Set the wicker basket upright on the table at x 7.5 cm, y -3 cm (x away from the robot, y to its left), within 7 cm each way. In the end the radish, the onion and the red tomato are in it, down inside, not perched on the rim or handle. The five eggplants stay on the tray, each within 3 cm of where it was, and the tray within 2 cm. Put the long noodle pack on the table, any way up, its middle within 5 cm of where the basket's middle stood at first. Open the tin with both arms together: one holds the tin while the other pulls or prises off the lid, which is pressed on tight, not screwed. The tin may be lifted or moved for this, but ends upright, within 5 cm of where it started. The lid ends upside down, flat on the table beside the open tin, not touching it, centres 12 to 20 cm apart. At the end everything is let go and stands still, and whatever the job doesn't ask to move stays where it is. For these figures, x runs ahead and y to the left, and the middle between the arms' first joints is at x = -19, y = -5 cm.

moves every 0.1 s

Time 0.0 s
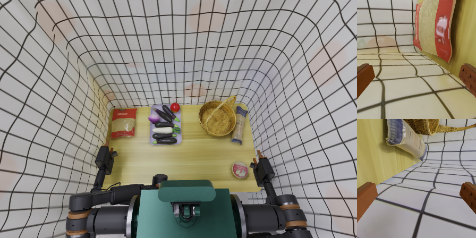C566 R610758307499537593500407537072e547755204 L397758324497536593500593464072e474745252

R500501499e501499495
R499501498500500499500e505497482 L501497501
R495504495498500497500e509491466 L501497501
R490507491497499497500e513484453 L501498501
R483509488497498499500e517477445
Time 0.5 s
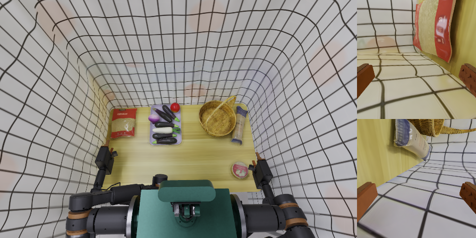C566 R608760304501539592497408539072e551749189 L397758324497536593500593464072e474745252

R479511485496498500500e518469443
R475512482496497501500e518464448
R473510482496497502500e516463455
R477508484496498503500e514468467
R486505490498499502500e509480481
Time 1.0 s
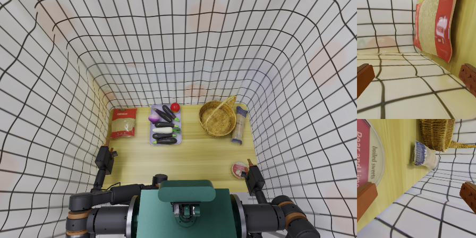C566 R597765295497546589497411545072e559732166 L397757324497535593500593465072e474745252

R494502497e504493493
R498500501
hold
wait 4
R495502500
R491504501
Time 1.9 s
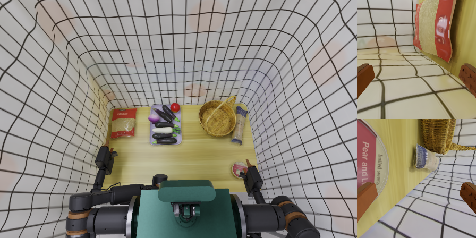C566 R595766295497546589498411545072e559730165 L397757324497535593500594465072e474745252

R490505501
R490505500
R494507500
R497508500
R498507500
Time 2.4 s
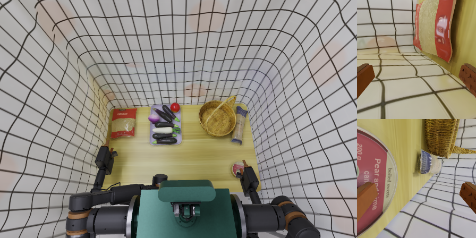C566 R591769295497546589498411546072e558727164 L397757324497535593500594465072e474745252

R499507500
R495504503501497500500e510508497
R489501506501494500500e513513498
R488501506501494500500
R488500507502495500500
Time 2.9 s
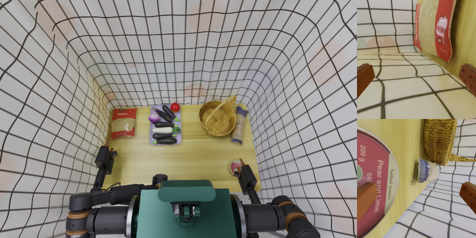C566 R587770298491543590495410543072e562732164 L397757324497535593500594465072e474745252

R488501507501494500500
R488501507501494501500
R489500507502495501500
R488500506501494500500
R488500506501494500500
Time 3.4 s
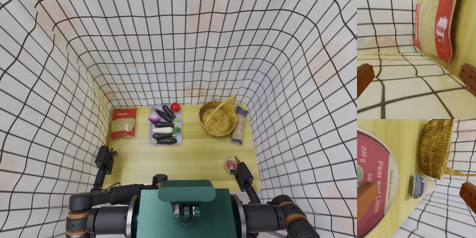C566 R581769301480541589491409540072e566740166 L397757324497535593500594465072e474745252

R488501507502495500500
R488501507501494500500
R488500507501494501500
R489500507502495500500
R488500507501494500500
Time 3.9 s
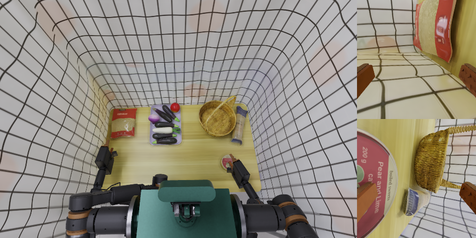C566 R574769305470538587487408536071e570747170 L397757324497535593500594465072e474745252

R488500507501494501500
R489500507502495500500
R494496502501497500500
R500491497
R504494493501499500500
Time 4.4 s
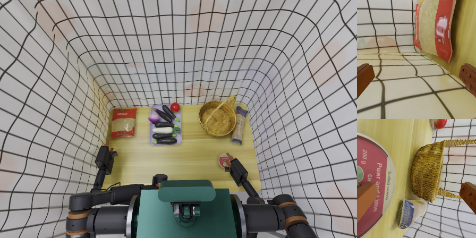C566 R570768306464537586486407534071e574750171 L397757324497535593500594465072e474745252

R505499490502499500500
R506501488502499500500
R506501487
R505502487501499501500
R505501488
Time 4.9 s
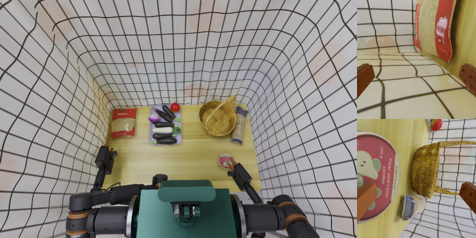C566 R573768300462533586487406531071e584745163 L397757324497535593500594465072e474745252

R503501493
R502501494501499500500e517493491
R503500492e523490488
R503501491501499500500
R503501493
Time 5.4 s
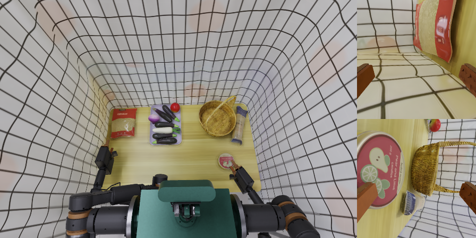C566 R575767296461531587487405529071e594740157 L397757324497535593500594465072e474745253

R503502493501499500500
R503501494
R502501494e510492494
R502496494501500500500
R503492494
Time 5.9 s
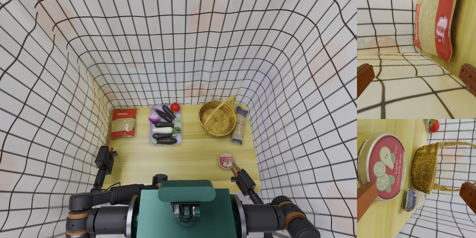C566 R577767293461530587488405527071e600735154 L397757324497535593500594465072e474745253

R501490496
R500488499
R500492500492506520500
R500498500483513540500
R502500501481515542500
